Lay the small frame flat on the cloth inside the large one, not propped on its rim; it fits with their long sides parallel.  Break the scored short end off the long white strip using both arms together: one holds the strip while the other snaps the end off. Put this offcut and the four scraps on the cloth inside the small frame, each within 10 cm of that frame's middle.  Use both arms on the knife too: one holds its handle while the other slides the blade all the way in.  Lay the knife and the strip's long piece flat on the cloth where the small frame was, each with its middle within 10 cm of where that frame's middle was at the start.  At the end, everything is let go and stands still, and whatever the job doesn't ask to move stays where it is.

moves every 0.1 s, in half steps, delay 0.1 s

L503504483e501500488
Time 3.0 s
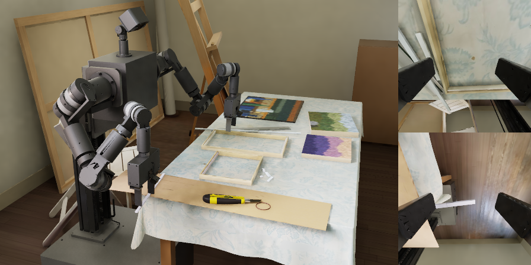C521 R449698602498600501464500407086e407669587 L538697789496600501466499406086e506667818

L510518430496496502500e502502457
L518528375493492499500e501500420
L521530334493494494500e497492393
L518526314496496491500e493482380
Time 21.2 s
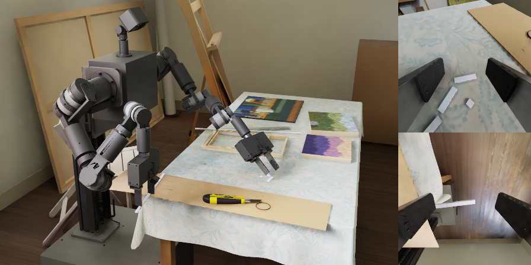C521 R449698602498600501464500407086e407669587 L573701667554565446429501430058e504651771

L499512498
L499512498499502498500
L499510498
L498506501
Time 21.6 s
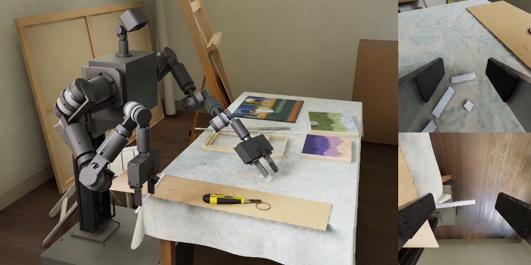C521 R449698602498600501464500407086e407669587 L573704666554564445428501430058e503651770

L498506501
L500508500
L499506498
L500508500
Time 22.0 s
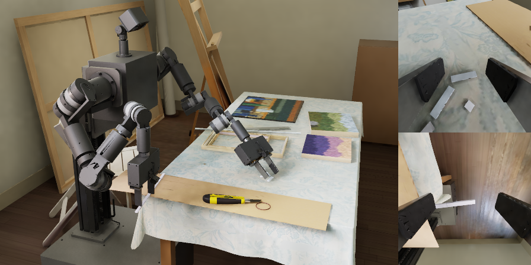C521 R449698602498600501464500407086e407669587 L573705666554564445428501430058e503652770

L500506500
L500504500
L499504498
L500506500
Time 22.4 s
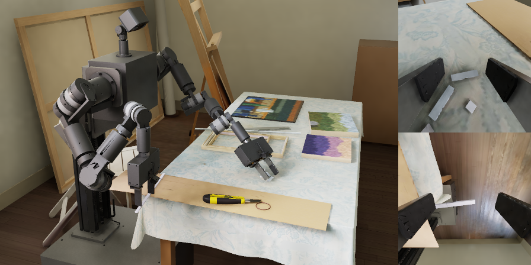C521 R449698602498600501464500407086e407669587 L573707666554564445428501430058e503652770

L500506500
L500504500
L500504500
L500504500
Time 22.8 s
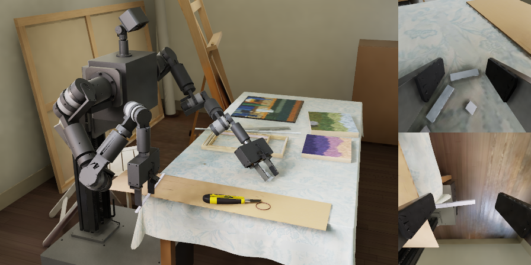C521 R449698602498600501464500407086e407669587 L573708666554564445428501430058e502652770

L500504500
L499504498
L499504498
L500504500
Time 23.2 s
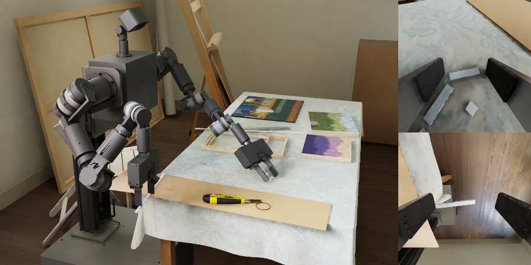C521 R449698602498600501464500407086e407669587 L573709666554564445428501430058e502652770

hold
hold
hold
hold
L500500500500500500460
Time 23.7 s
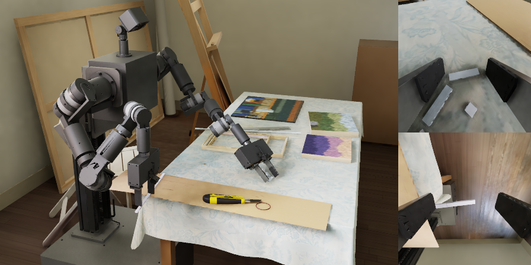C521 R449698602498600501464500407086e407669587 L573709666554564445428501430058e502652770

L500500500500500500460
L500500500500500500460
L500500500500500500460
L500500500500500500460
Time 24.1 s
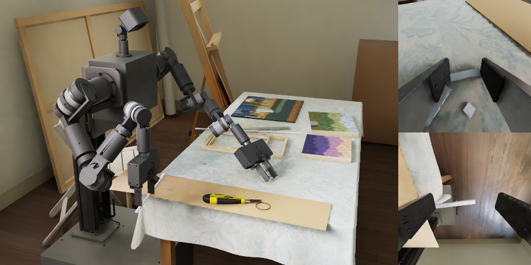C521 R449698602498600501464500407086e407669587 L573709666554563445428501431042e502652770

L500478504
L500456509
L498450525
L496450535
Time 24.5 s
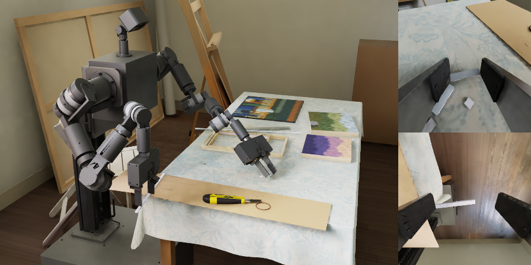C521 R449698602498600501464500407086e407669587 L572703667554564445428500431038e503653772

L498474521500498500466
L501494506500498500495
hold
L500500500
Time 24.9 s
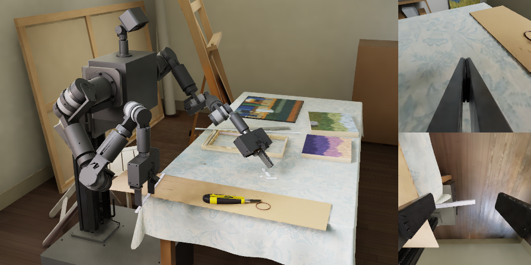C521 R449698602498600501464500407086e407669587 L572698672554564446429501430000e506655777

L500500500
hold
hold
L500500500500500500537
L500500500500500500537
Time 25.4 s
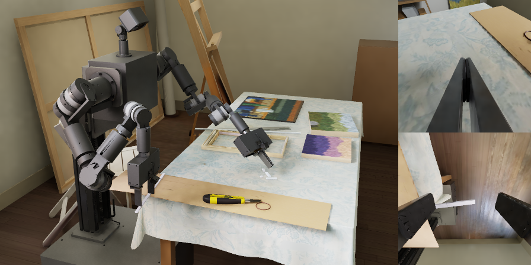C521 R449698602498600501464500407086e407669587 L572698672554564446429501430010e506655777

L500500500500500500517
hold
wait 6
L505502491497492499500
L511504482497484497500
